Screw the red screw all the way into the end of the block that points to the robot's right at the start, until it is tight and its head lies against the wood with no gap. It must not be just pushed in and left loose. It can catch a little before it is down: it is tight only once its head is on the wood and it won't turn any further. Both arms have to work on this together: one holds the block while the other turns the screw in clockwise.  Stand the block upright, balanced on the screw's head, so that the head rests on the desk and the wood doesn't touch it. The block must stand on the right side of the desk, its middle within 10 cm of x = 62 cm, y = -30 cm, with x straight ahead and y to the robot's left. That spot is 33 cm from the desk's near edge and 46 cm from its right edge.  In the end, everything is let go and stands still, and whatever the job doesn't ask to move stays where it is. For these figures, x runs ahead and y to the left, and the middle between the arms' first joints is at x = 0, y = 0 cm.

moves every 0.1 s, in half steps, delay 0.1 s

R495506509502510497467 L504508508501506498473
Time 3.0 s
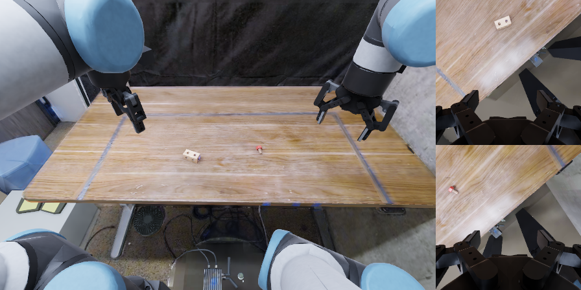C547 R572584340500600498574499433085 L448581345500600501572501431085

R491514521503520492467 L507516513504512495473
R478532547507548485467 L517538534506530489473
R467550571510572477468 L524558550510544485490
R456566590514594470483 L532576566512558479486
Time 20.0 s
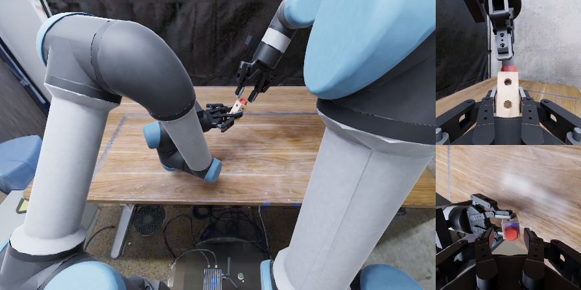C547 R522596394455586477582550527046 L517607392591500542542500409028

R503500500506502502500
hold
hold
hold
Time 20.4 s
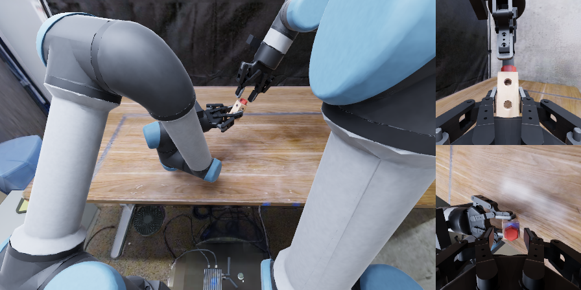C547 R522595394454586479582550528046 L517607392591500542542500409028

hold
hold
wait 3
R500502500501496498485
R497502500503494500485
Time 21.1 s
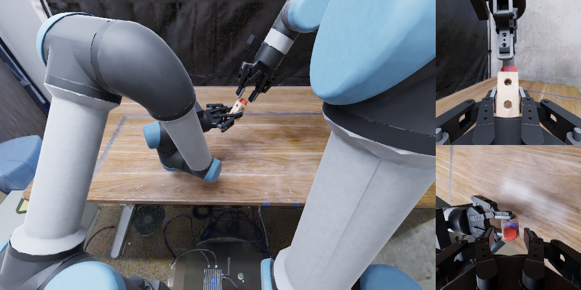C547 R522596394454586479582550527046 L517607392591500542542500409028

R497504500504492501460
R497504500504490501460
R496504502504492501468
R497504500503494500470
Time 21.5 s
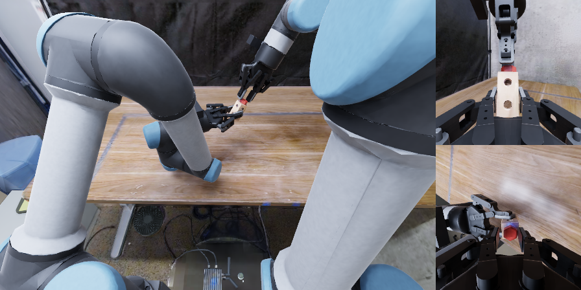C547 R522596394454587479581550531020 L517608392591500542542500409028

R496504499498502499481
R496506499496508499481
R496506499483530492481
R496506499473550489490
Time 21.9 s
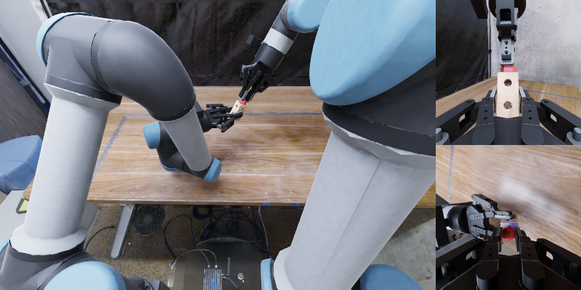C547 R522596394455587480582550529020 L517608392591500542542500409028

R494506498458580482490
R494506498445602476483
R494506498437618473490
R494504498431628471495
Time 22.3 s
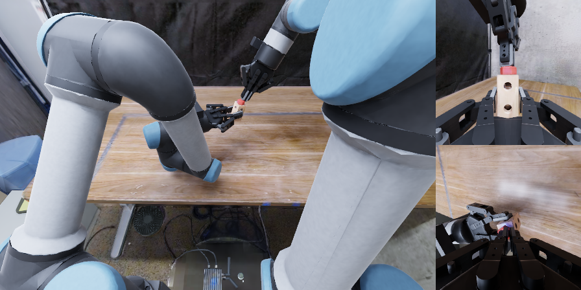C547 R522596394455587480589545491002 L517608392591501542542500409028

R494504498430632470500
R494504498428634468500
R494504498431628471500
R494504498436622472499
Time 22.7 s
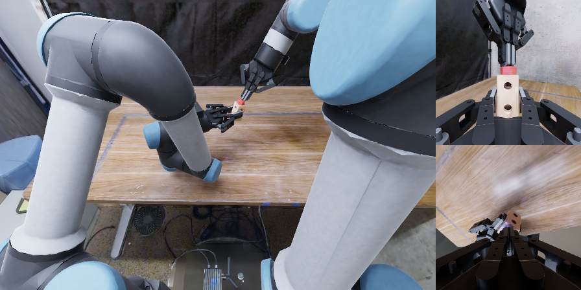C547 R522596394455587480572523435002 L517608392591501542542500409028

R497502498449594477499
R498500499462568483499
R498498499475544490499
R498498499485526493499
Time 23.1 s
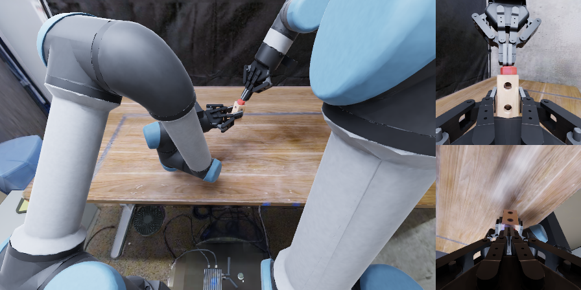C547 R522596394455587480543501410002 L517608392591500542542500409028

R497498500491514498499
R499500502496508499499
hold
hold
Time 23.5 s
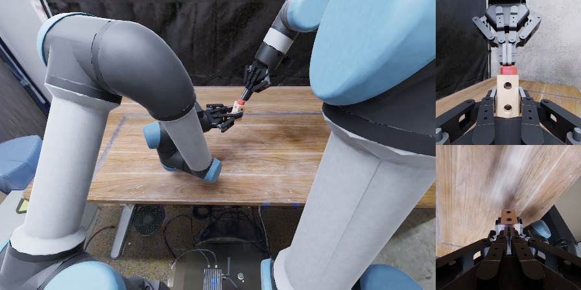C547 R522595394455587479538498407002 L518608392591500541541500409028

hold
R499500502502496501540
R500500500504490501540
R500500500509480505540
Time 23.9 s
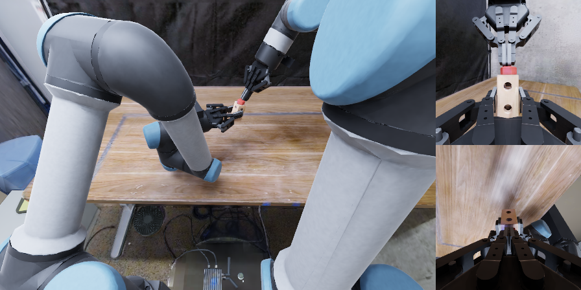C547 R522595394454587479538498408002 L518608392591500541541500409028

R501502498513472506540
R500504497517464508527
R500504497521460509512
R497508498523458510500
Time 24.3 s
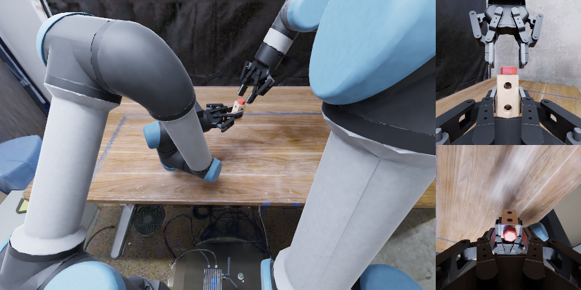C547 R522596394454586479549504413042 L518607392591500542542500409028

R494514495523456510500
R492516494521460509500
R492516494518466507500
R494512495512476504500
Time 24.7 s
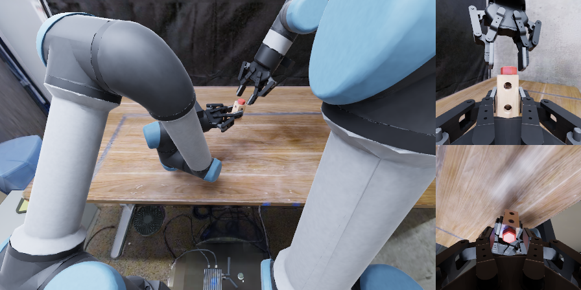C547 R522597394454586479562514423044 L517607392591500542542500409028

R495510496508484503500
R498506496504492501500
R498506496
R500504497
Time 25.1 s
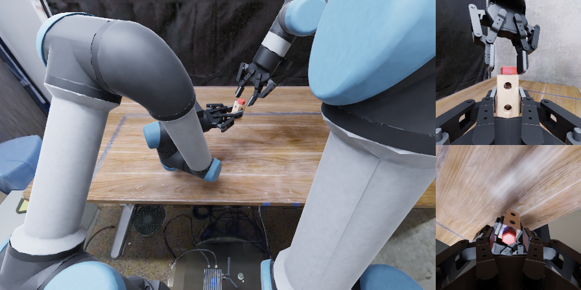C547 R521598394454587479566517427044 L517607392591500542542500409028

R500504497
hold
hold
hold
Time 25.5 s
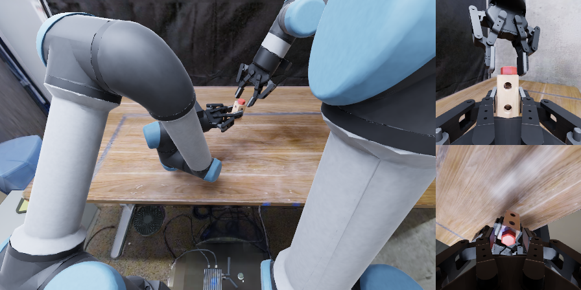C547 R521598393455587479567517428044 L517607392591500542542500409028

hold
hold
hold
R500498500500500500487
R500498500500500500487
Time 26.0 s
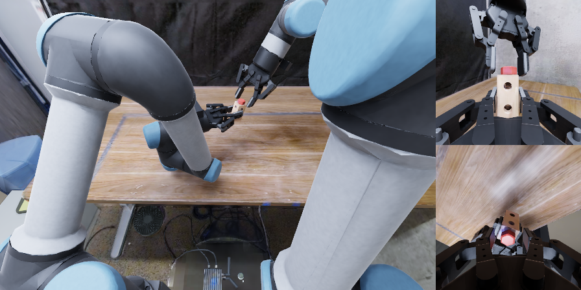C547 R521598393455587479567518428044 L517607392591500542542500409028

R500498500500502500460
R500500500498502499460
R499500502497502500468
R497500500499502502469
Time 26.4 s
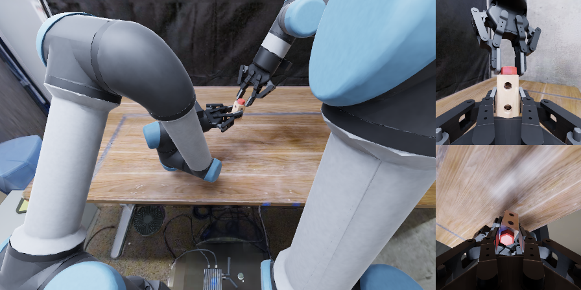C547 R522598393455587479567517428028 L517607392591500542542500409028

R501500498497504500473
R501500498497506500473
R500502497494512498473
R497504498490518497490
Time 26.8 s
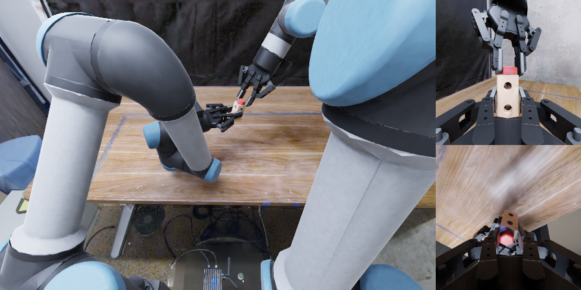C547 R522598393455587479566516426028 L517607392591500542542500409028

R497504498481536492490
R497506498473552489490
R497504498464568484490
R497504498458578482490
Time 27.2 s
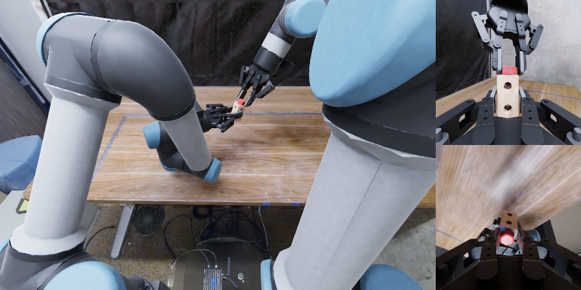C547 R522598393455587479554508416026 L517608392591501542542500409028

R497504498454586481490
R497506498452588480479
R498506499458580482479
R498506499463568486479
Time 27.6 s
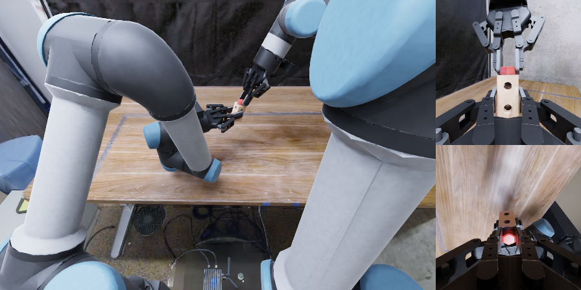C547 R522598393455587480521488403021 L518608392591501541541500409028

R498506499475548490490
R498504499482530493490
R498504499490516497490
R497504500493508499490 L500496500
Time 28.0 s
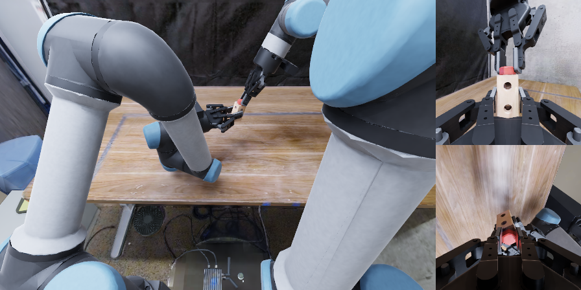C547 R522598393455587480502478402021 L517608392591501542542500409028

R497504500 L500496500
R497504500
R497504500
R497504500
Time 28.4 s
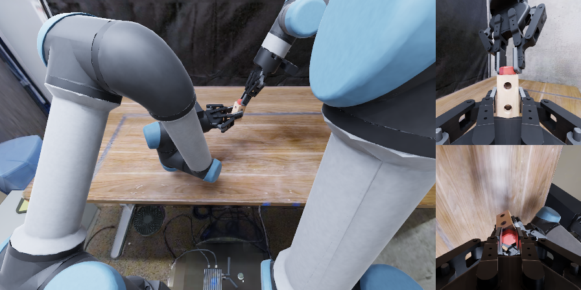C547 R522598393455587479500477403021 L517608392591501542542500409028

R497504500
R497504500
R497504500
R497504500
R497504500
R497504500497504500490
R497504500497506500490
R497502500492512497490
R497502500490518497490
R497502500481534492490
R497502500473550489490
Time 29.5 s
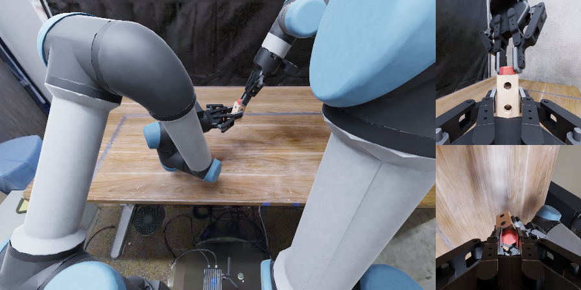C547 R522598393455587479494474404021 L517608392591501542542500409028

R497502500464566484490 L500496500
R497502500460576483490 L500496500
R499502502457582481490 L500496500
R499502502455584479490 L500496500
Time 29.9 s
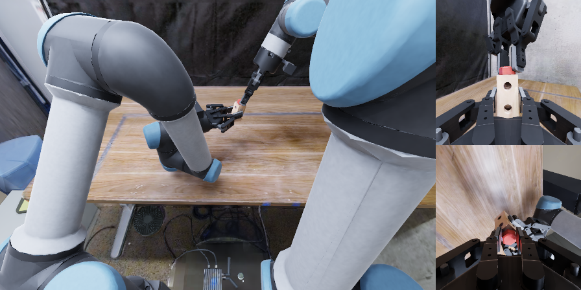C547 R521598393455587479467462414023 L517608392591501542542499409028

R498502503455586479490 L501496498
R499502504455588479490 L501494498
R499502504461578482490 L501494498
R499502504466566485490 L501494498
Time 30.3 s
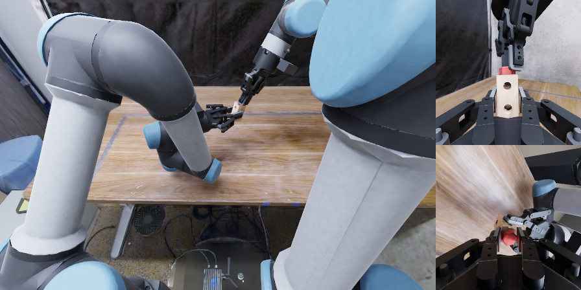C547 R521598392455587478436452440024 L517608392591501542542499409028

R501502506476546488490 L501494498
R501502506485530493490 L500494497
R501502506492516497490 L501494496
R501502506496508499490 L500494497
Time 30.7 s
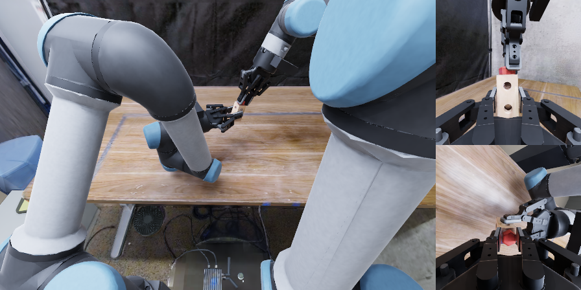C547 R521598392455587478424450457023 L517608392591501542542499409028

R501502506 L500494497
R501502506 L500494497
R501502506 L500494497
R501504506 L500494497
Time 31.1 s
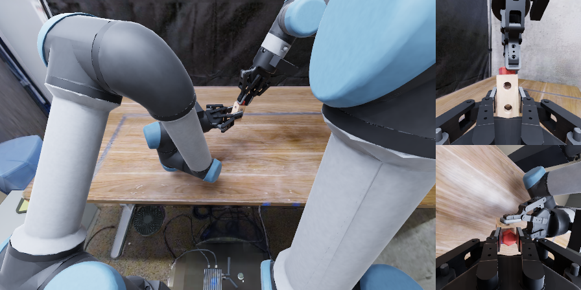C547 R521598392455587478424450458023 L517608392591501542542499409028

R501504506 L500494497
R501504506 L500494497
R501504506 L500494497
R501504506 L500494497
R501504506 L500494497
R499502507500502500523 L500494497
R499502507500502500523 L500494497
R498500506500502500523 L500494497
R495498506500500500524 L500494497
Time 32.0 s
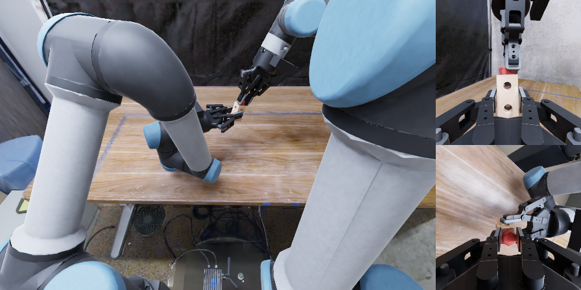C547 R521598392455587478424450459030 L517608392591501542542499409028

R493496505508486503516 L501494498
R493496505515470507500 L500496500
R496496505535434517500 L500496500
R498498503551400526500
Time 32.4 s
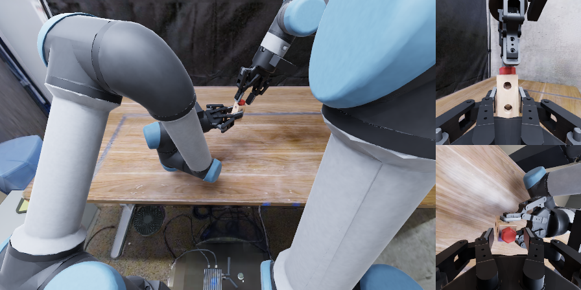C547 R520597392455587478428451451046 L518608392591500541541500409028

R499500504565372531500
R500500503574356536500
R500500503578346540500
R500500503581342539500
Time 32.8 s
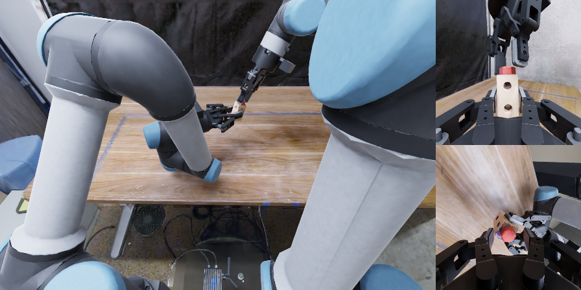C547 R520597392455587478472463411046 L518607392591500541541500409028

R500500503583338540500
R500500503584334542500
R500500503586332543500
R500500503589328543500
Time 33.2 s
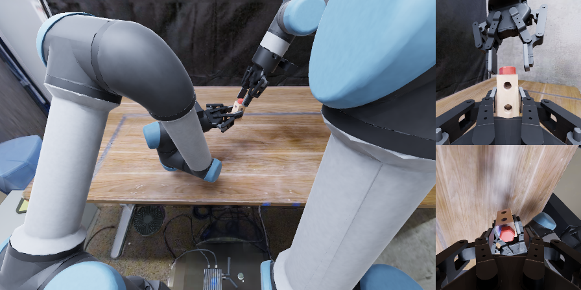C547 R520597392455587478534494406046 L517607392591500542542500409028

R500500503590324544500
R500498503592320545500
R500498503593318546500
R502498504596314546500
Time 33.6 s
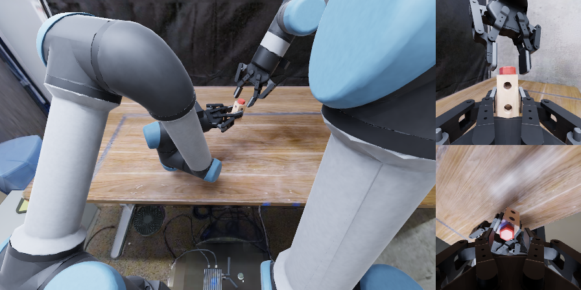C547 R520597392455587478580528447046 L518607392591500542542500409028

R500498503589330543500
R502498504580346538500
R502498504560382530500
R502498504544416522500
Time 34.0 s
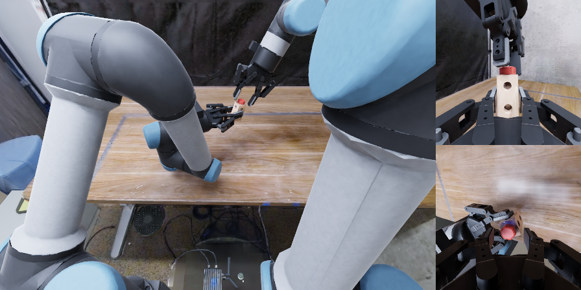C547 R521597392455587478587548512046 L518607392591500542542500409028

R500498503526450513500
R500500503512474507500
R500500503508488503500
R502500504
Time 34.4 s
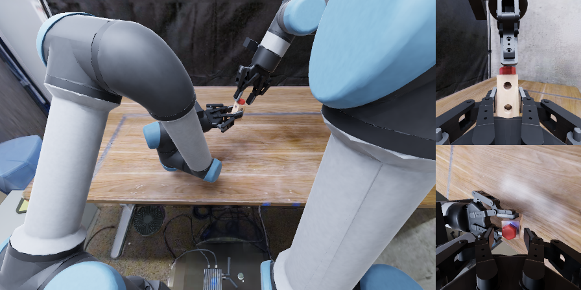C547 R521597392455587478579550535046 L518608392591500542542500409028

R502500504
hold
hold
hold
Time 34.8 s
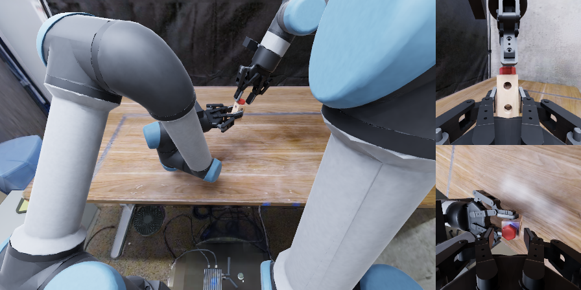C547 R521597392455587478579550537046 L518608392591500542542500409028

hold
R500500500499502494487
R499502502500504490487
R499502502502504481487
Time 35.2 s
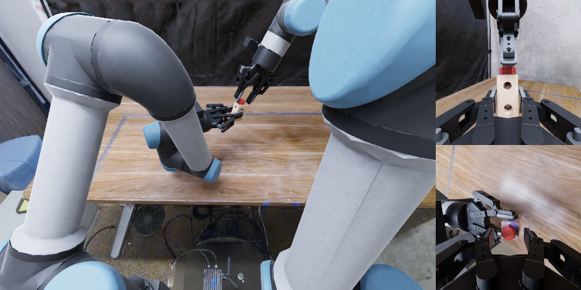C547 R521597393456587479579549536046 L518608392591500542542500409028

R497502500504504475490
R497502500507504472467
R497500500509504469467
R497498500507504475467
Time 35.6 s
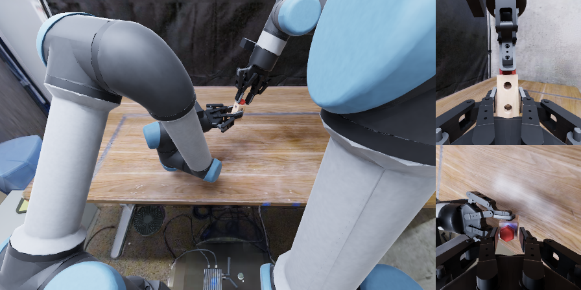C547 R521598393465592481585540535032 L518608392591500542542500409028

R497498498505502481490
R497500498502504488479
R498502499501506493479
R498502499497516495479
